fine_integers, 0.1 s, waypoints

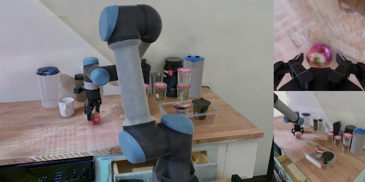R 503 268 43, 0 0 -100, 86 -50 0, 85. Camera -929 338 710, 92 -19 -35, -20 -98 0
50270,26754,4337,27215,15648,-18,8480

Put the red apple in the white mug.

50316,26767,4257,27204,15641,-246,4234
